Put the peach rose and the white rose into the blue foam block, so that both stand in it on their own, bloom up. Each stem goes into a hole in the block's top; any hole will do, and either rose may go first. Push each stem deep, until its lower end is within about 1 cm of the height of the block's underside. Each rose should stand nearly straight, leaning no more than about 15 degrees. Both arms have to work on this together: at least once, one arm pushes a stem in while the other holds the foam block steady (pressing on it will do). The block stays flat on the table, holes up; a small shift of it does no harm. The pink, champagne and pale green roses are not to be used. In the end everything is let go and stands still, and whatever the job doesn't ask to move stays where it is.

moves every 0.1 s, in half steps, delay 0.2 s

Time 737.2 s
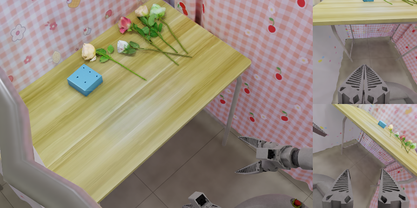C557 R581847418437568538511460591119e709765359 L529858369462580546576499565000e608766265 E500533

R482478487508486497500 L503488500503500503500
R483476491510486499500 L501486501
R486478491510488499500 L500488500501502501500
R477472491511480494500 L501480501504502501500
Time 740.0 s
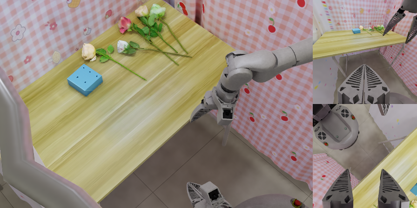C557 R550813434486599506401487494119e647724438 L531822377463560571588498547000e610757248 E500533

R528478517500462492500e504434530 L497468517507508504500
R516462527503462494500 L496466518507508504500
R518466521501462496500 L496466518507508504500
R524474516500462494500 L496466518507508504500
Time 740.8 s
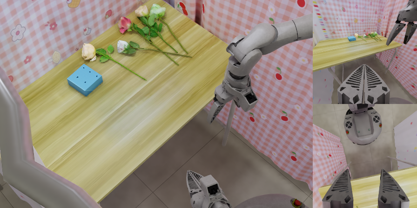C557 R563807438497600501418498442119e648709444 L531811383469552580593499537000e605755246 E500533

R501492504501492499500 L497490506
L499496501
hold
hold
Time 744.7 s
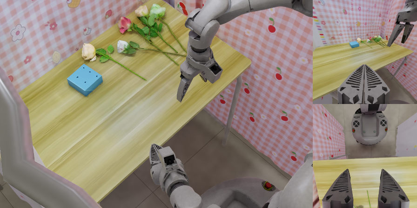C557 R534803460498600502427500432119e617704465 L501807405471550582594499534000e574755266 E500533

B522505500
B522505500
B522505500
B522505500
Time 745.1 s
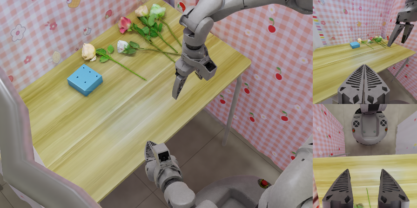C557 R529803463498600502427500432119e612704468 L496807409471550582594499534000e569755270 E500533

B522505500
B522505500
B523505500
B523505500
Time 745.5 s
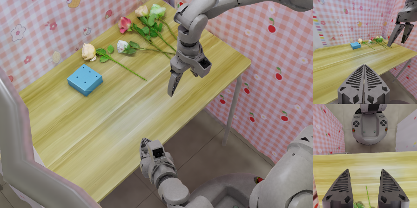C557 R525803466498600502427500432119e608704471 L492807411471550582594499534000e565755272 E500533

B523506500
B522506500
B522506500
B522505500
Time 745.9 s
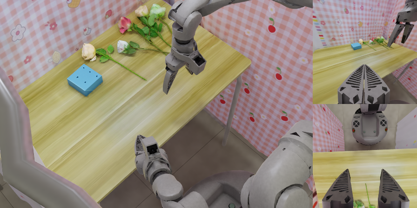C557 R521803469498600502427500432119e604704474 L488807414471550582594499534000e561755275 E500533

B522505500
B522505500
B522505500
B522505500
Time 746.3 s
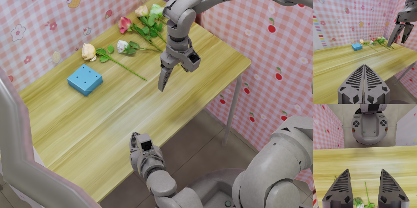C557 R517803472498600502427500432119e599704477 L484807417471550582594499534000e557755278 E500533

B522505500
B522505500
B522505500
B522505500
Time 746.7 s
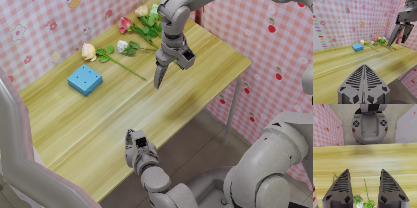C557 R513803474498600502427500432119e596704479 L480807420471550582594499534000e553755281 E500533

B522505500
B522505500
B522505500
B522505500
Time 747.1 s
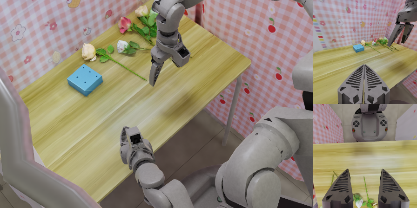C557 R509803477498600502427500432119e592704482 L476807422471550582594499534000e549755283 E500533

B523505500
B523505500
B523505500
B522505500
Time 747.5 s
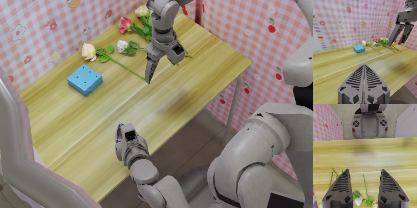C557 R505803480498600502427500432119e588704485 L472807425471550582594499534000e545755286 E500533

B522505500
B522505500
B522505500
B522505500
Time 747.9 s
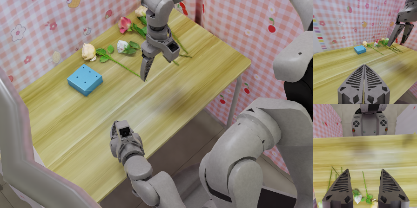C557 R500803483498600502427500432119e583704488 L467807429471550582594499534000e540755290 E500533

B522505500
B522505500
B522505500
B522505500
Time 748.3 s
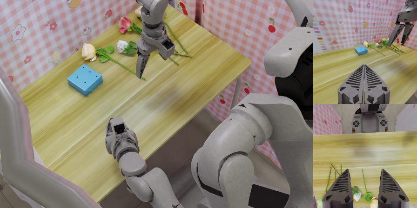C557 R496803486498600502427500432119e579704491 L463807431471550582594499534000e536755292 E500533

B522505500
B522505500
B522505500
B522505500
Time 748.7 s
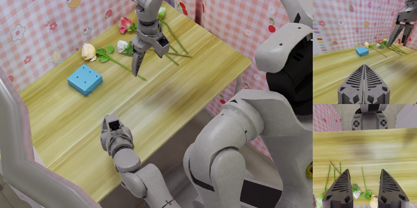C557 R493803489498600502427500432119e575704494 L459807434471550582594499534000e533755295 E500533

B522505500
B522505500
B522505500
B522505500
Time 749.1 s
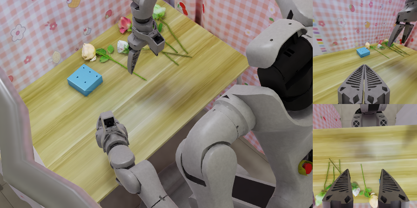C557 R488803492498600502427500432119e571704497 L455807437471550582594499534000e528755298 E500533

B523505500
B523505500
B523505500
B522506500
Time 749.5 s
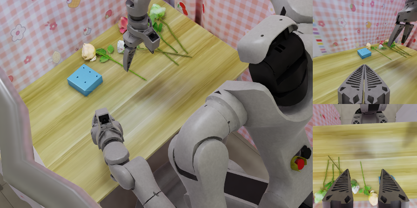C557 R484803494498600502427500432119e567704499 L451807440471550582594499534000e524755301 E500533

B522506500
B522505500
B522505500
B522505500
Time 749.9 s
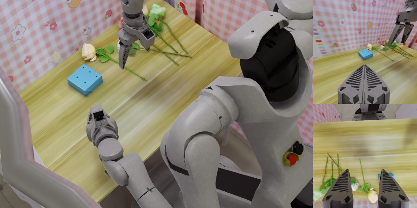C557 R480803497498600502427500432119e563704502 L447807442471550582594499534000e520755303 E500533

B522505500
B522505500
B522505500
B522505500
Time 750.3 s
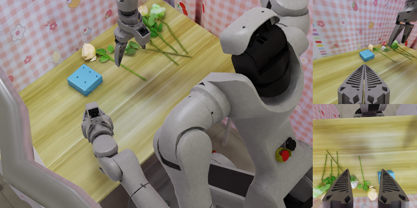C557 R476803500498600502427500432119e559704505 L443807445471550582594499534000e516755306 E500533

B522505500
B522505500
B522505500
B522505500
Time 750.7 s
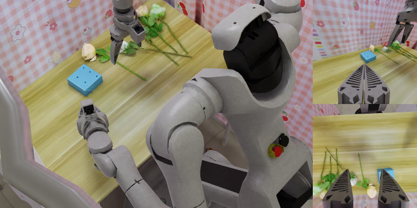C557 R472803503498600502427500432119e554704508 L439807448471550582594499534000e512755309 E500533

B522505500
B522505500
B523505500
B523505500
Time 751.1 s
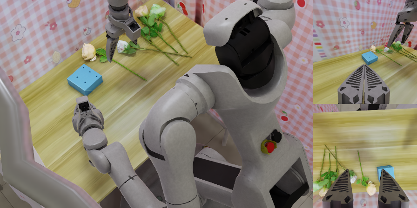C557 R468803506498600502427500432119e550704511 L435807451471550582594499534000e508755312 E500533

B523505500
B522505500
B522505500
B522505500
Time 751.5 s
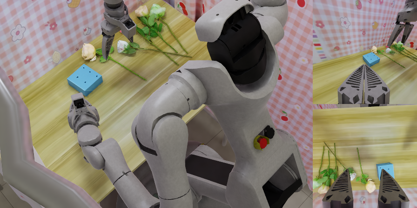C557 R463803509498600502427500432119e546704514 L430807454471550582594499534000e503755315 E500533

B522505500
B522505500
B522505500
B522505500
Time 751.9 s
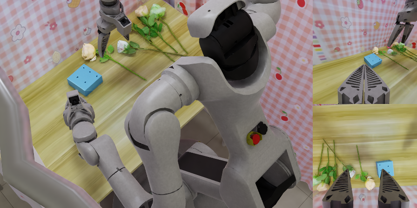C557 R460803511498600502427500432119e542704516 L426807457471550582594499534000e499755318 E500533

B522505500
B522505500
B522506500
B522506500
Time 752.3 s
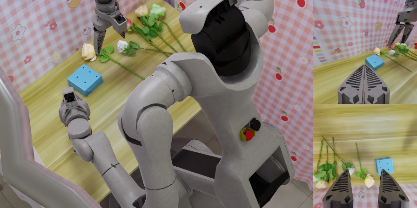C557 R455803514498600502427500432119e537704520 L422807460471550582594499534000e495755321 E500533

B522506500
B522505500
B522505500
B522505500
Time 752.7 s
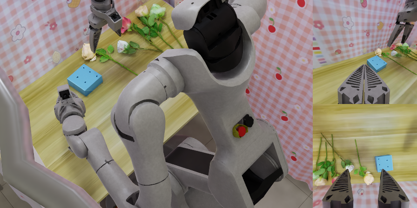C557 R451803517498600502427500432119e534704522 L418807462471550582594499534000e491755323 E500533

B523505500
B523505500
B523505500
B522505500
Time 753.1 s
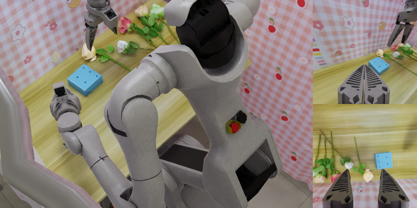C557 R447803520498600502427500432119e530704525 L414807465471550582594499534000e487755326 E500533

B517504500
B512503500
B508502500
B505502500
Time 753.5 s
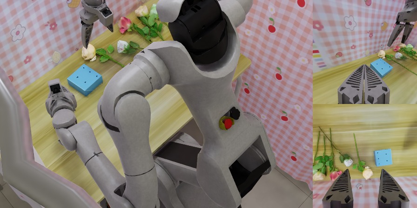C557 R443803522498600502427500432119e526704527 L410807468471550582594499534000e483755329 E500533

hold
hold
hold
hold
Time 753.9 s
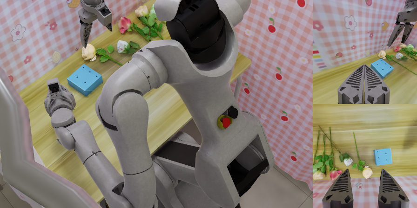C557 R442803523498600502427500432119e525704528 L409807468471550582594499534000e482755329 E500533

R507508499500500500460 L506504506500502500500
R514518497501498501460 L511508511500504500500
R518524496500498503460 L517510514500506500500
R521526493499498501460e518480510 L516510513
R523528494501498501468e514474509 L514510514499506501500
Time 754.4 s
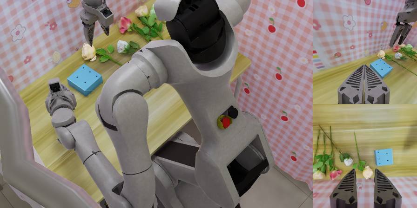C557 R444805523497600502428500430065e527703529 L411808470473550582595499532000e481756330 E500533

R506510500503498506493 L513510513
R510514499501498504500 L513510513499504501500
R517520497500498500500 L513512513499506501500
R517522494500498500500 L511510511
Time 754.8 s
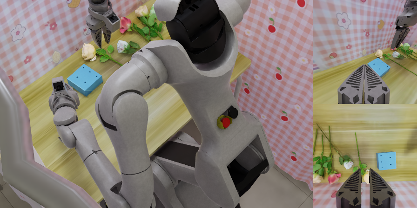C557 R448810522496600503430499429031e530702531 L414810472475550583596499529000e480756330 E500533

R520526492500496500500e513496504 L514510514500504500500
R521528493e513494504 L514510514500506500500
R513518499500498503500 L513510513
R514518497500498503500 L516512513499506501500
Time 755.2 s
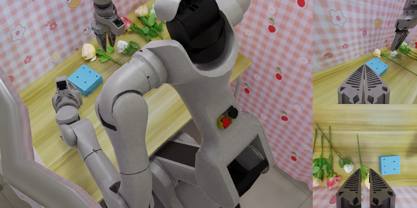C557 R453816520497600503432500427031e533702531 L417812475478550584597499526000e479757331 E500533

R517520494501498501500 L513512513
R518524493500498500500 L513510513499504501500
R521526490496496499500 L514510514499506501500
R521526490 L513510513
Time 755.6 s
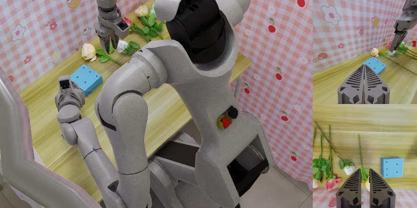C557 R455818520496600504433500426031e535702532 L420814477481551584597499523000e477757332 E500533

R524526490497496497500 L513510513500504500500
R523526489497496497500 L513510513500506500500
R523524489497496497500 L513510513
R523522489497496497500 L514510511499504501500
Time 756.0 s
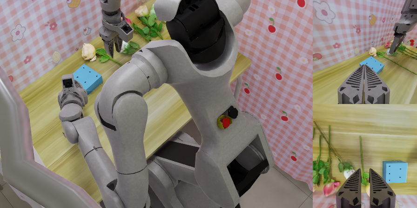C557 R459823519497600502435500424031e537704532 L423816480483551584598499520000e476758334 E500533

R517518489 L508508508
R514518492 L504506507499502501500
R513518493497498497500 L507508507499504501500
R513520493 L508510506
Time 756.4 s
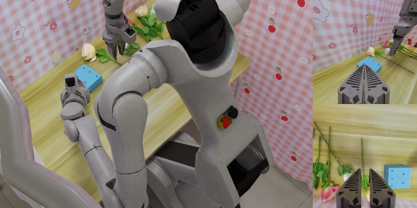C557 R462826518498600501437500423031e537705532 L425817482485551585598499517000e475758335 E500533

R511518494 L508510506
R511518494 L507506507500502500500
R510516496 L506506506
R510514496499498499500 L507504507500504500500
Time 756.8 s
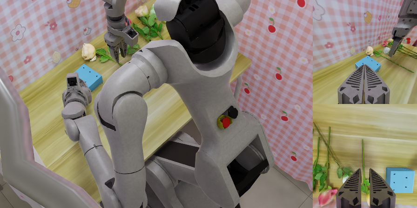C557 R464829518499600501438500422031e538707532 L427819483487552584599499516000e474759335 E500533

R507514496 L507504507
R507512496 L506504506
R508512494 L507504504
R508512494 L504504504
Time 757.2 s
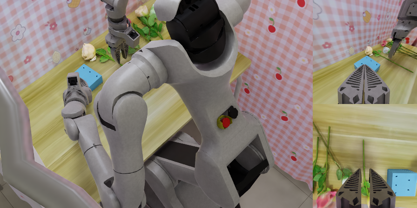C557 R465831518500600500438500421031e538707532 L428819484488552585599499514000e473759336 E500533

R507512496 L501504504
R506510494 L501504504499502501500
R504508496 L503502503
R506508497 L504504501
